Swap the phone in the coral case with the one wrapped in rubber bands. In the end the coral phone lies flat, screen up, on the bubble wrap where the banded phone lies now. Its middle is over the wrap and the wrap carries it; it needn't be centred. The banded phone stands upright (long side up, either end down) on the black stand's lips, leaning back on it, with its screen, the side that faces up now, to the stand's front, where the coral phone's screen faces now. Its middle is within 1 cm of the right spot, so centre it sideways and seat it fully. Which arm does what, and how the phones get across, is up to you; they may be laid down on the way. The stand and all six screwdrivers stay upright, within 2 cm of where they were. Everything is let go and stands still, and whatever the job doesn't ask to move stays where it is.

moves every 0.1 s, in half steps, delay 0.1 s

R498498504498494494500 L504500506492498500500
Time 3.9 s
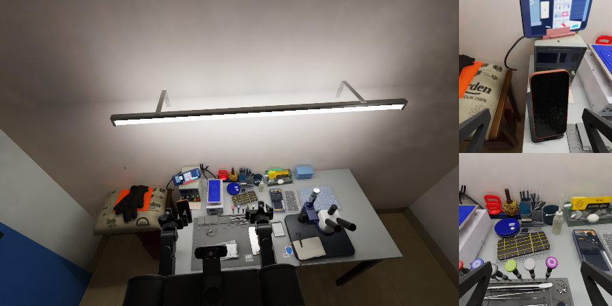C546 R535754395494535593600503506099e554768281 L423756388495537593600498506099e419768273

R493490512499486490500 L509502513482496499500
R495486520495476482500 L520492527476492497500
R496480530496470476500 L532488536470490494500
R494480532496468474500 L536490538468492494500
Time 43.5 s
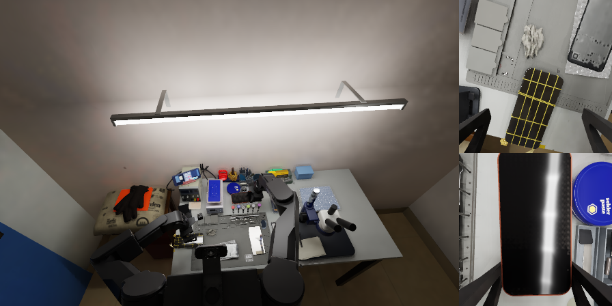C546 R529786426460592506487489599070e558692368 L447773366530595505533494406099e368717320

R514496507 L478538493501528518500
R513490509 L484538495501522514500
R515490509 L492534498499520510500e511492523
R515490509 L498522498500514506500e509488521
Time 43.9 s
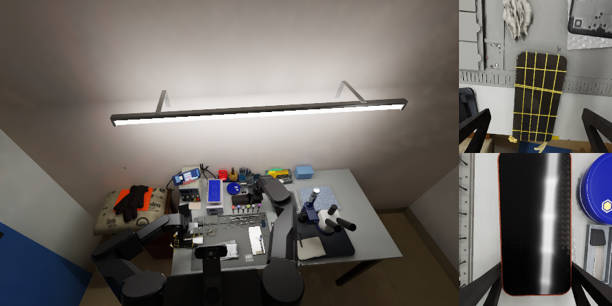C546 R529788425461592505488490599070e556694368 L443780364520598502514499401099e369716323

R513492509 L494518504501508508500
R508496504 L498518500500508506500
R504500502 L500520498498508504500
L498518502500508504500
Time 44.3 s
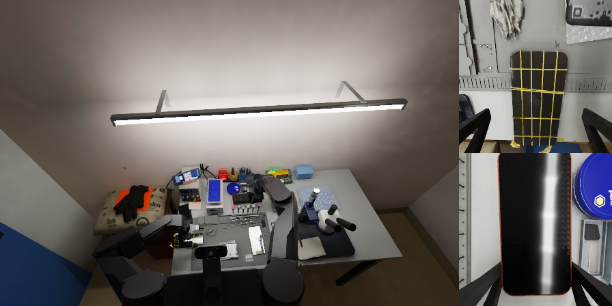C546 R531787426461592506489489599070e556694368 L443783364517599501508499400099e370715325

L496518502500506506500
L498516500500506504500
L500510500
L498506500
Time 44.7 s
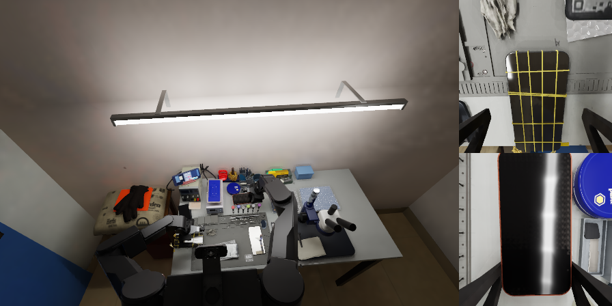C546 R531787426461592506489489599070e556694368 L443786364515599501503500400099e372716326

L498504500
hold
hold
hold
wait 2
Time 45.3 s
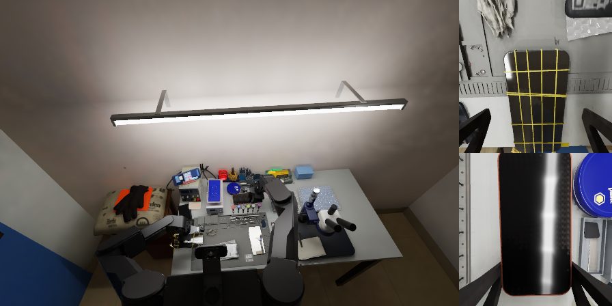C546 R531787426461592506490489599070e556694368 L442786364515599500503500400099e372716326

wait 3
R500508500 L496502500500498498500
R498516500 L492502500500496494500
R496526498 L484504497498494494500
R490528493 L478504497498494494500
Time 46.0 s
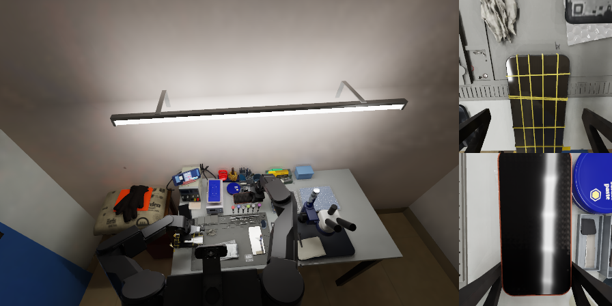C546 R532787428461592508490488599070e555694368 L444786364518598501503500400099e372716326

R491534489 L474516496498494498500
R493532492 L480524499
R494522496 L488524499
R494512496 L492522498
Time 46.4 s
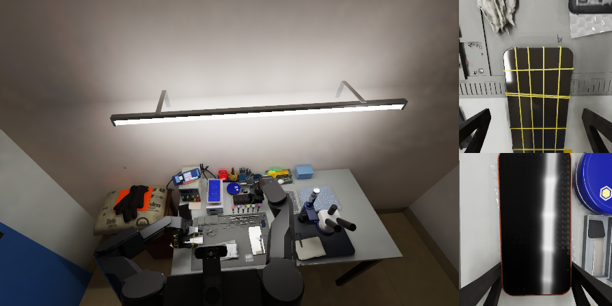C546 R532791427461592507490488599070e552697368 L441789364519598501504500400099e371716325

R496508494 L494520496
R496508494 L498518496
R496508494 L500518494
R496508494 L502518496
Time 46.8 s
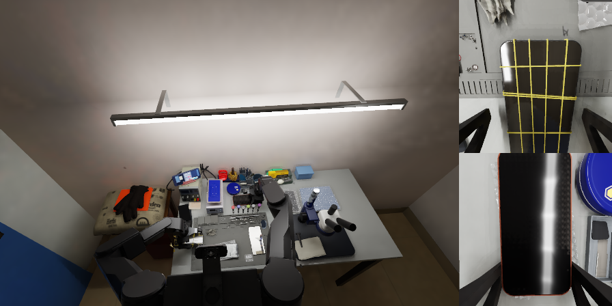C546 R531792427461592507490488599070e551698368 L440792364519598501505500400099e371717324

R496506496 L500516494
R496504498 L500510494
R496502498 L500506494
R496502498 L500504494
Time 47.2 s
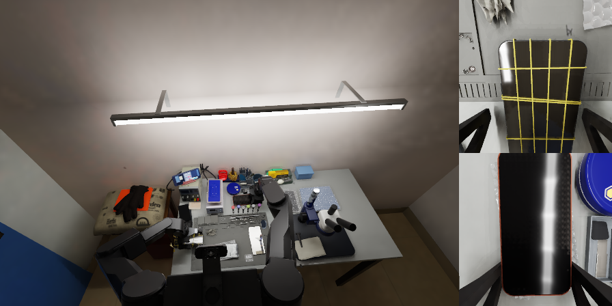C546 R531792427461592507490488599070e551698368 L440794364519598501505500400099e372718324

R496502498 L500504496
R496502500 L500504496
R496502498 L500504494
L500502496
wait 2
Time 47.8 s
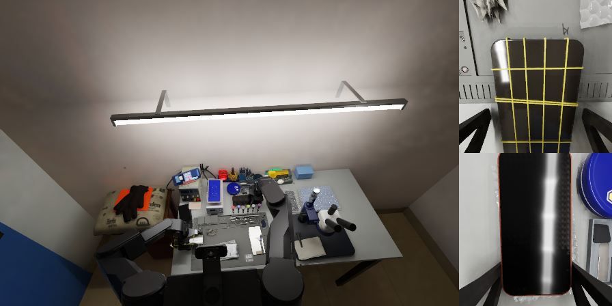C546 R531792427461592507489488599070e551698368 L440795363519598500505499400099e372718324

hold
R502498500500500498514 L500498502500500500460
R502498500500500498512 L500498502500500500460
R500500500500500500512 L502498500500500500460
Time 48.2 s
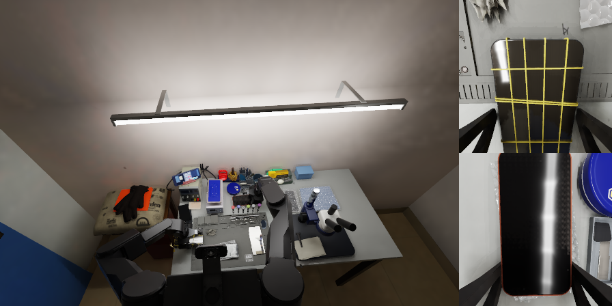C546 R531793427462592507489488599078e551698368 L440795363519598500505499400074e372718324

L502498502500500500460
L502498502500500498460
L502498502502500500460
hold
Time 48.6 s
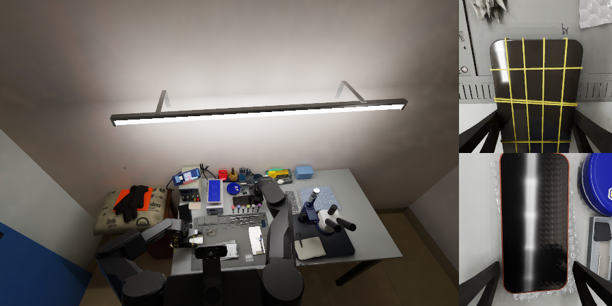C546 R531792427462592507489488599080e551698368 L440795363519598500505499400074e371718324

R500482500 L502470498504492496490
R500464500 L502442496508486493490
R500432506 L502426494517480485490
R495408514 L492430500521474485490
R489404511512498505500 L494450500519476485490
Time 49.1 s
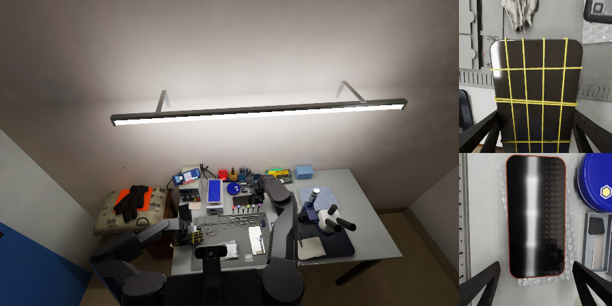C546 R533786426464593506490489599080e558693368 L440785365523597511519506402074e367717320

R488414501520496505500 L500462506519478487490
R491440485514494507500 L498476504515484491490
R487452483512494507500e566482474 L496476504515482491490
R479452491514496505500e554488475 L491472513519474489490
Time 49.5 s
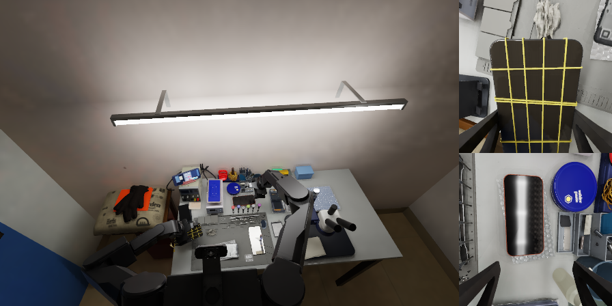C546 R534771428463592516491479597080e572683364 L440780367529592526536514408074e363717313

R478464493510496507500 L493466514521474485490
R494486494 L491466511521474485490
R494492502 L491466511521472485490
R492492501 L493466512521472485490e496522462
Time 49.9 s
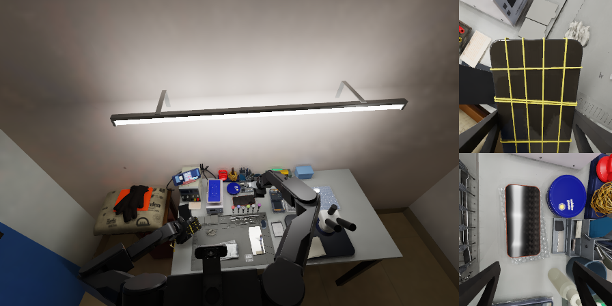C546 R532767426461590520490474596080e578682361 L439775372530584544556522420074e362719307

R492492503 L495466512521472485490e500526464
R494492504 L499466514521472483490
R496494504 L505466514521474483490
R496496502 L511466517521474483490
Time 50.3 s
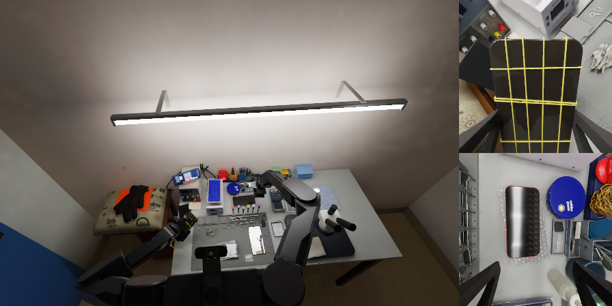C546 R532767427461590520490474596080e578682361 L435770376525574562575526439073e362724300

R496498500 L509472519521474483490
L507474520523474483490
L503480524521474483490
L503484524521474483490
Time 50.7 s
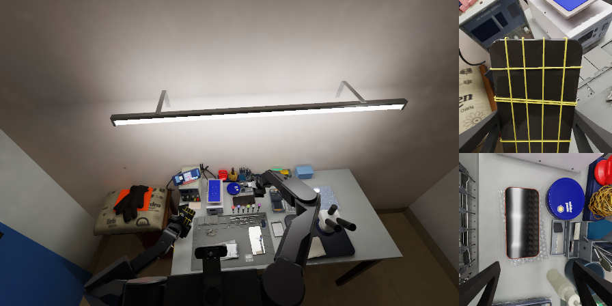C546 R531766427461590520490474596080e578682361 L434765382516560578589525462073e367733298

L496490532521470485490
L492500534519470483490
L490506537519470485490
L486506537519468487490
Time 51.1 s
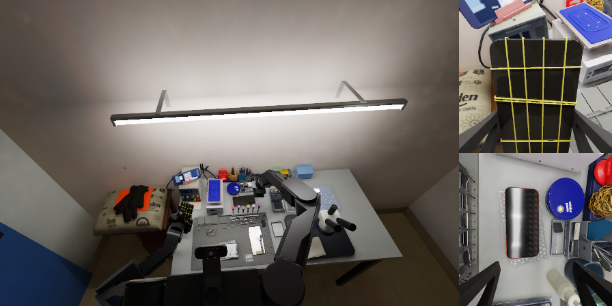C546 R531766427461590520490474596080e578682361 L434763388505546589597518485073e375742297

L486506539519468485490
L488506535517472487490
L491506521510482493490
L491504519510484495490e534526494
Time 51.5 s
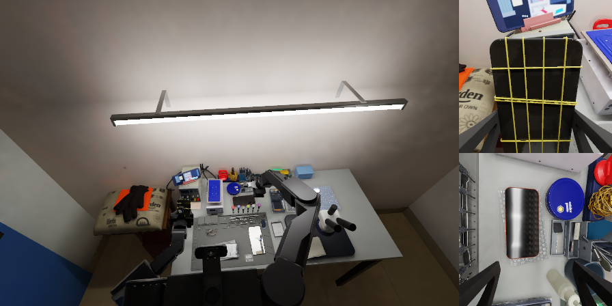C546 R531766427461590520490474596080e578682361 L432764395493536593599510503073e384749297

L487500519510484493490e536526494
L491504517508484493490
L493502514508486495490
L493502510506490496490
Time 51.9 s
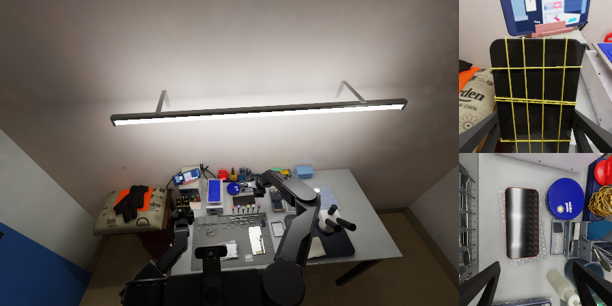C546 R531766427461590520490474596080e578682361 L430764398485530594599505514073e390754297

L495502510504492496490
L493500512506488496490
L493500516508488495490
L499500510504494496490
